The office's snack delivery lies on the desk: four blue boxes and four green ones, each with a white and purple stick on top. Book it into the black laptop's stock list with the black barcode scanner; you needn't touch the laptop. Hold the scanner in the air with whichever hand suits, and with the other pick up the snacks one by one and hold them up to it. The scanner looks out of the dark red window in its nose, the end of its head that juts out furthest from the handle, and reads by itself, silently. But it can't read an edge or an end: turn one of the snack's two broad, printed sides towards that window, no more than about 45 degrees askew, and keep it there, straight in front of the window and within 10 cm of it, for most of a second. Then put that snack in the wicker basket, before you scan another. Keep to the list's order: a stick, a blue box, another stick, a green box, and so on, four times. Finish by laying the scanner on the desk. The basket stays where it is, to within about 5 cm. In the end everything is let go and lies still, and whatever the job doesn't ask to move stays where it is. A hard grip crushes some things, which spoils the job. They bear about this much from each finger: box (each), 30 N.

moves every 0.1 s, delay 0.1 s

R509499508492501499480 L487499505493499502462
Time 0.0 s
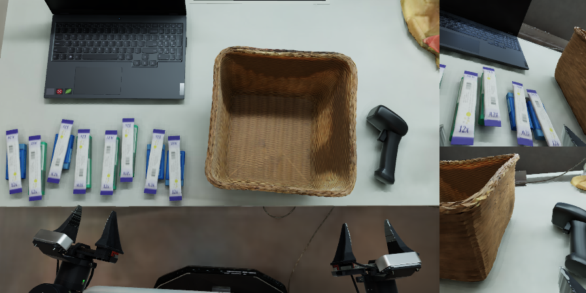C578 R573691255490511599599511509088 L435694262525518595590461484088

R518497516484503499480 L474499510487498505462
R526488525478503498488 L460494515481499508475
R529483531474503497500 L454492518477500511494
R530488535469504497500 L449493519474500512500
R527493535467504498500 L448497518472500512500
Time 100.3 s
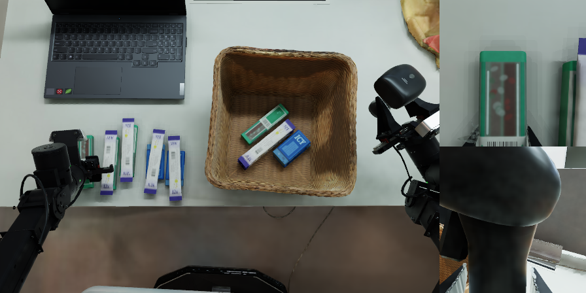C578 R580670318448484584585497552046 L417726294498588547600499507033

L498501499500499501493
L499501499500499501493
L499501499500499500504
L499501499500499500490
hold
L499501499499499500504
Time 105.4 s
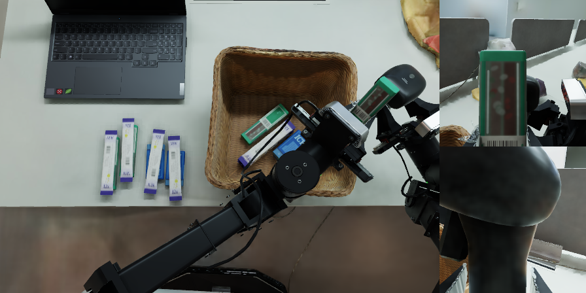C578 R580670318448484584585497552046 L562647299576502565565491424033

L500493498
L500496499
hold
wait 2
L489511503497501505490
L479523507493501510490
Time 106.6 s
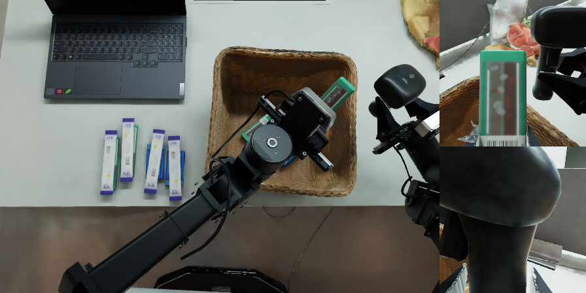C578 R580670318448484584585497552046 L547663305572534560565496424033

L471564517481502527490
L473573516480501528490
L474576514480501528490
L478578510482501526490
L480579506483501524490
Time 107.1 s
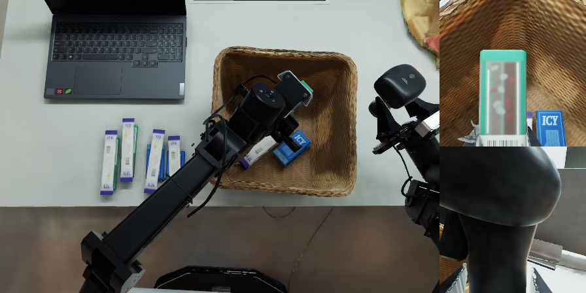C578 R580670318448484584585497552046 L535690315552573546564503423033

L485571503487500519490
L489563499490500514490
L493545499495500508490
L496532500498499504490
L498518502500499502514
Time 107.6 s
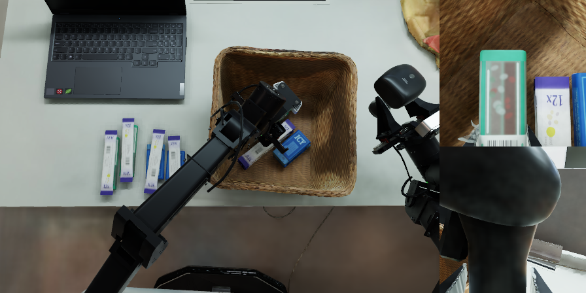C578 R580670318448484584585497552046 L530717316535588533562505422033

L498510502500499501513
L497506501500499501510
L496507500
L496506499
L497504500
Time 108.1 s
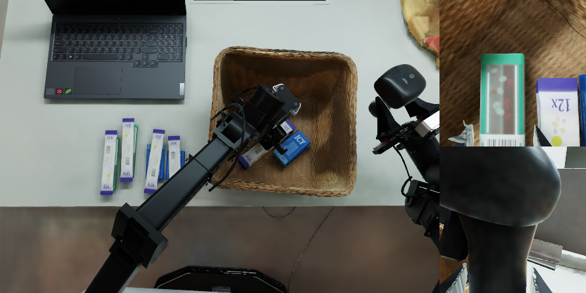C578 R580670318448484584585497552046 L530719316535588534562505422045

L497504500
L497503499
L498503499
L499502499
hold
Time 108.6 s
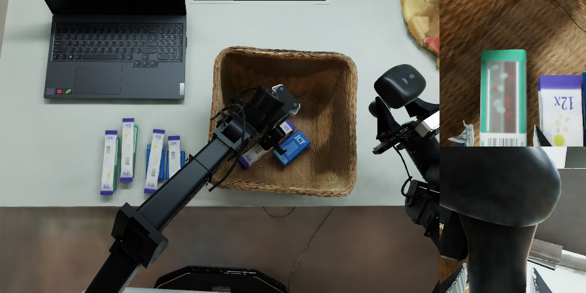C578 R580670318448484584585497552046 L530720316534588534563506422045

hold
L500483497500499501500
L500465493501498501500
L497445484502494501500
L494436474502491502500
L482430472502488501500
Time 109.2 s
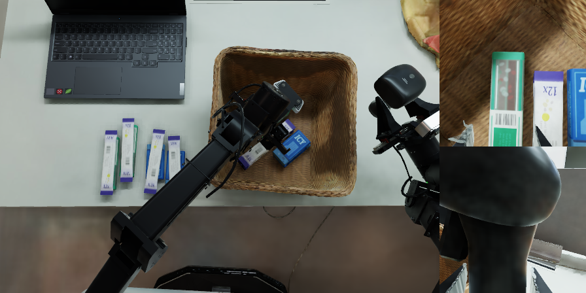C578 R580670318448484584585497552046 L529706313530588537566508425045

L470434473501486500500
L455446476498484500500
L444454481496483500500
L435467483495482499500
L431476483496482498500
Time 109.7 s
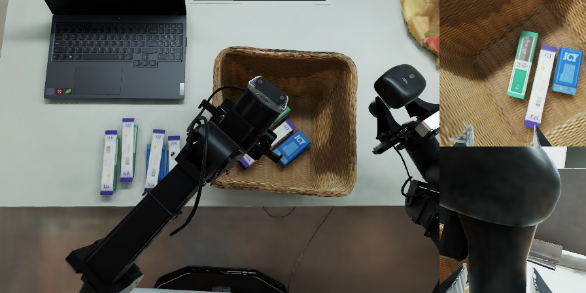C578 R580670318448484584585497552046 L511677302522588542580508441045

L430494484496482497505
L432508486497482496505
L439528488497482496500
L447541489498483496500
L459554491499485496500
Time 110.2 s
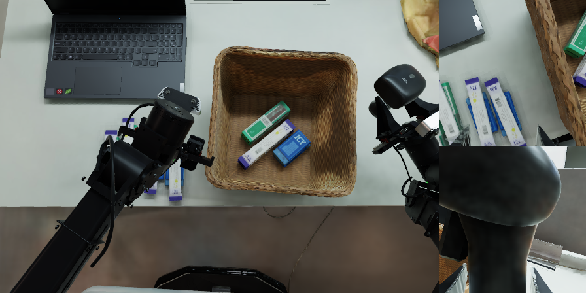C578 R580670318448484584585497552046 L476680295511591541594503467049

L468560492499486496500
L477560495500488496500
L482559496500489497500
L489547500501492498500
L495536502502495498500
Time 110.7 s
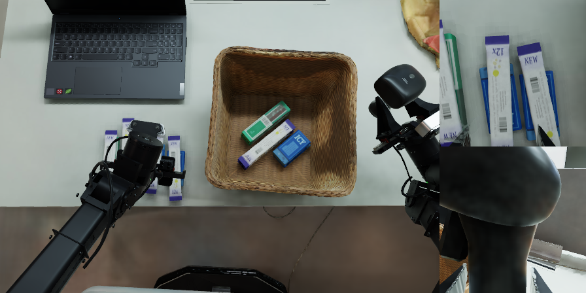C578 R580670318448484584585497552046 L461708290506592538599500485049

L499519505502497499500
L499508504
L500502503
L500502502
L500502502
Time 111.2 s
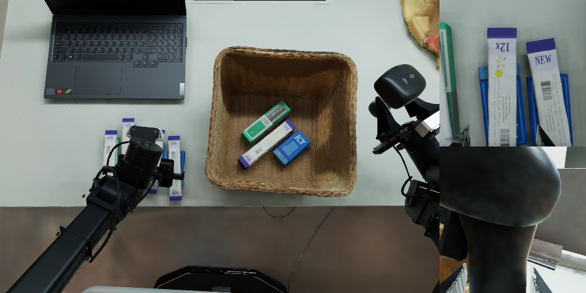C578 R580670318448484584585497552046 L460715290506592540599499489049

L500502501
hold
hold
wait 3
L499511507501500500490
L499523513501500500490
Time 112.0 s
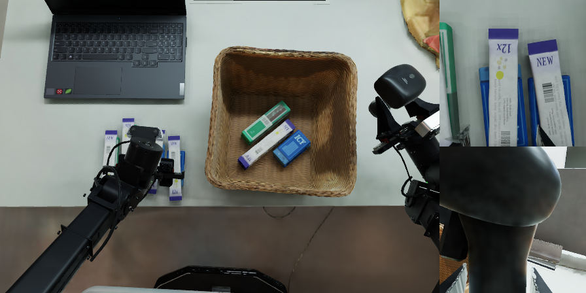C578 R580670318448484584585497552046 L460716291505592540599499489047

L498526510500500500494
L500521504
L501510501
L501504500
hold
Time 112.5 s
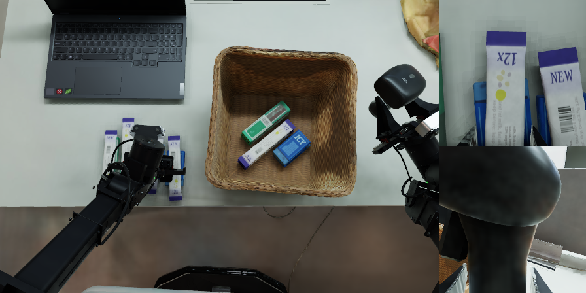C578 R580670318448484584585497552046 L460724294505591541600499491040

L501502499
L501502498
L501502498
L500501498
hold
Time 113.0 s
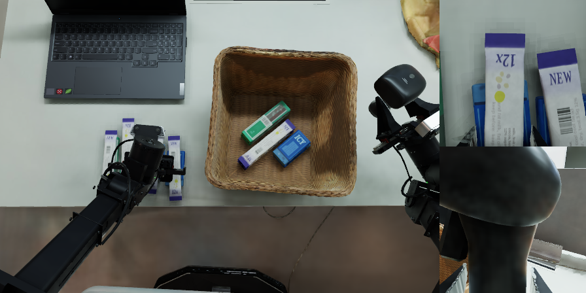C578 R580670318448484584585497552046 L460724294505591541599499490040

hold
hold
hold
L500501499499501500480
L500501499499501500480
L501501499499500500487
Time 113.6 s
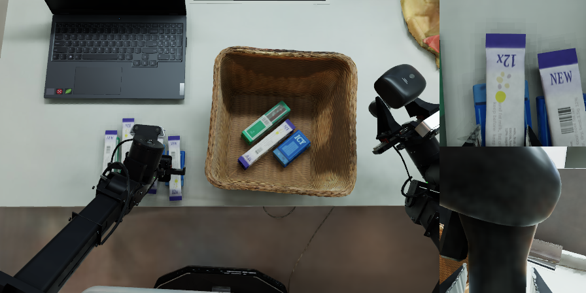C578 R580670318448484584585497552046 L460724294505591541599499489030

L500502498499500500493
L500502498499500500493
L500502499499500500493
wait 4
L503483499501501499490
L505466498502502499490
L514442500507505496490
L523425505512507494490
